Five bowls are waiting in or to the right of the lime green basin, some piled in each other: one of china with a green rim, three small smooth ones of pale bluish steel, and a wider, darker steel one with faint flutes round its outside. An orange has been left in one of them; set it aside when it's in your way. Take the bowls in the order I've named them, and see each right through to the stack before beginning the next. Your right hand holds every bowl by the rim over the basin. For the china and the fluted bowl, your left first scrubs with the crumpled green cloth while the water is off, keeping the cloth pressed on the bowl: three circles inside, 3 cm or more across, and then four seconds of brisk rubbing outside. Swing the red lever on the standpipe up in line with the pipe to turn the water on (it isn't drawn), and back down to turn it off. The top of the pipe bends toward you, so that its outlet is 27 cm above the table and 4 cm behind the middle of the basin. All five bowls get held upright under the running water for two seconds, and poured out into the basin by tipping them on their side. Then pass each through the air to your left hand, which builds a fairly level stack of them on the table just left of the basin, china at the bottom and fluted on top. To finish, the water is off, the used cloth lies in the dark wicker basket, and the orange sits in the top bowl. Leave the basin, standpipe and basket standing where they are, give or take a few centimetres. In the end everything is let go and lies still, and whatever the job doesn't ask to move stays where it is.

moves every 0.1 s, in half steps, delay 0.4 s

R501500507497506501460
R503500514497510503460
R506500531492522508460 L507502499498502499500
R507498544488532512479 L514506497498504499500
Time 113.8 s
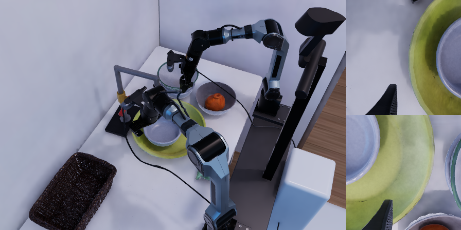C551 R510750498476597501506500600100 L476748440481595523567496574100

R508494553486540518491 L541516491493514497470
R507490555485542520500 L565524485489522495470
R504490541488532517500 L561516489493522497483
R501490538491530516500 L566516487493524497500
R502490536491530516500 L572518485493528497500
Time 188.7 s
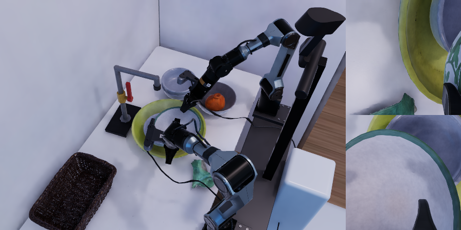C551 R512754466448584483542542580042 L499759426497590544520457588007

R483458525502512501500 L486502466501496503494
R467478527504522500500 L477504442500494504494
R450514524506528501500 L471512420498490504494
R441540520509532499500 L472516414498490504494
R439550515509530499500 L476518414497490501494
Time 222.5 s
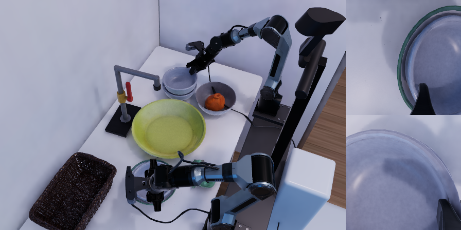C551 R522771536454588512576532556007 L482756381477592533489464593050

R488454508504502506494
R490456509504502506494
R489462506503502508494
R489466506503502508494
R488470508503500508494
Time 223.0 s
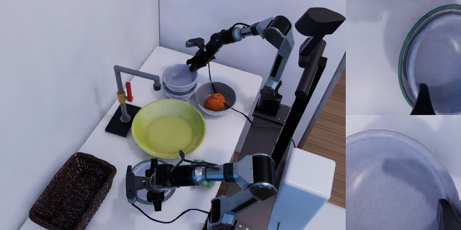C551 R522768536454588512577532556007 L482756380477592532490465593050

R488472508503500508494
R486470507503500508494
R486472507503500508494
R489476506503502508494
R494486504
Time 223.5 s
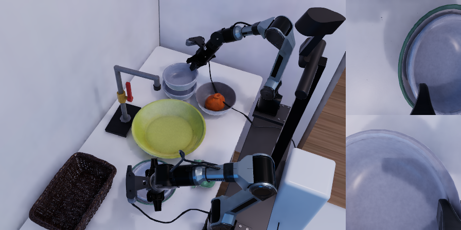C551 R522766536455588512577531556007 L482756380477592532490465593050

R497492501
R497496501
hold
hold
hold
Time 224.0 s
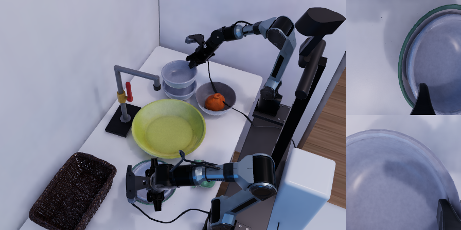C551 R521763537452587514576533556007 L482756381477592532490465593050

R490494487502496501494
R483490473503492503494
R471484451503486503494
R464480437505480504494
R464480432506480502494
R463484430504480502494
R462488427504480502494
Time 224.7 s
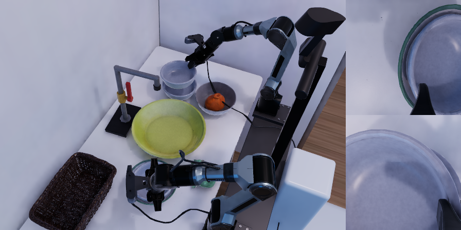C551 R518762533450586512574534558007 L482756381477592532490465593050

R461492423502478501494
R474498443503484499494
R473506445502486496494
R470512437502484494494
R464516426502482494494
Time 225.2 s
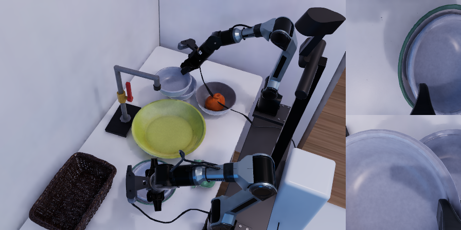C551 R511758520446584507564535568007 L482756381477592532490465593050

R474516443502486494494
R476520444502486494494
R472522438502484494494
R466524427502482494494
R476520449502488494494
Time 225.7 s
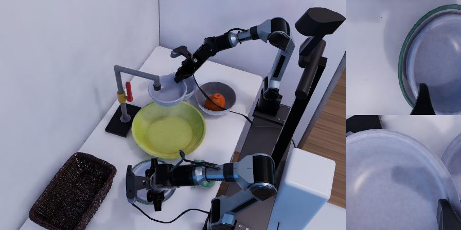C551 R504757506446584501556535575007 L482756381477592532490465593050

R480522455502490494494
R480524455502490494494
R486522468502492494494
R493518480504494495494
R498512495
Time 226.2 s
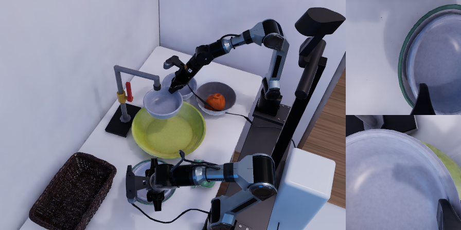C551 R498759494447585496549534580007 L482756381477592532490465593050

R500510500
R502510501
R502510501
R503508499
R503506499
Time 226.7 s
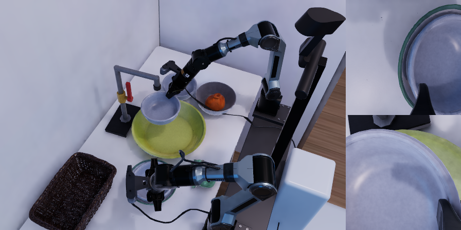C551 R495761489448585495546533582007 L482756381477592532490465593050

hold
hold
hold
hold
hold
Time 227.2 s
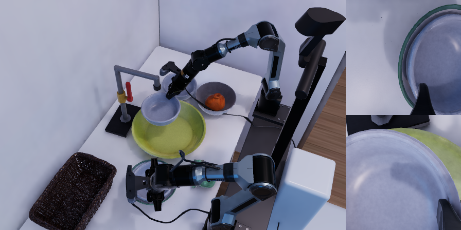C551 R495762489449586496546531583007 L482756381477592532490465593050

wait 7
R504498500502494505494
R507494499507488509494
R512490497514478517494
R515482496518472525494
R514478493522466529494
R512474492525464533494
R510472491527466533494
R510472491527466533494
R508470491529468534494
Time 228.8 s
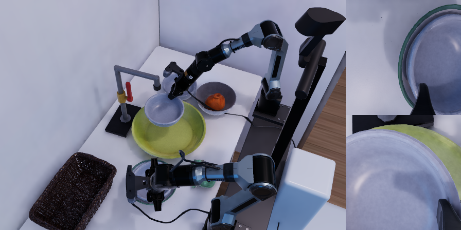C551 R498762488444583495535529589007 L482756381477592532490465593050

R506468492531468535494
R505468489529470534494
R505466489531470535494
R506466487533470536494
R506464485533472536494
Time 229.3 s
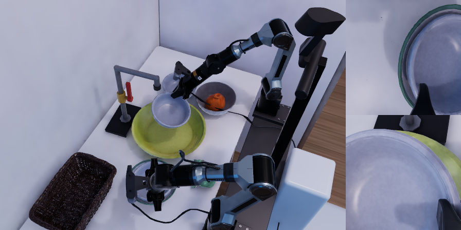C551 R500758487430571494508516598007 L482756381477592532490465593050

R506464485533474536494
R506464487532476538494
R506464487532478538494
R506462487534478537494
R506462485536478537494
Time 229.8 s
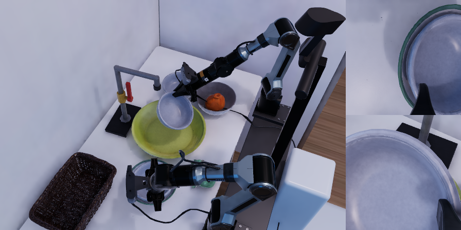C551 R501752483418556490483491598007 L482756381477592532490465593050

R508462486536480537494
R511464485534482537494
R512464483536482537494
R512464483536484537494
R512464483536484537494
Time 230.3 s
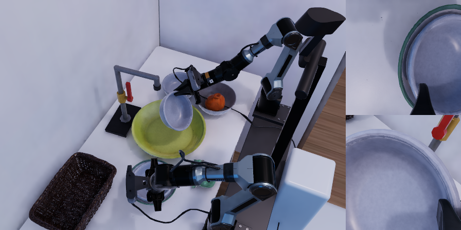C551 R502748481410541487472467590007 L482756381477592532490465593050

R513466484536486537494
R514472482536486537494
R517476481537488535494
R516482483537490531494
R513486486528492525494
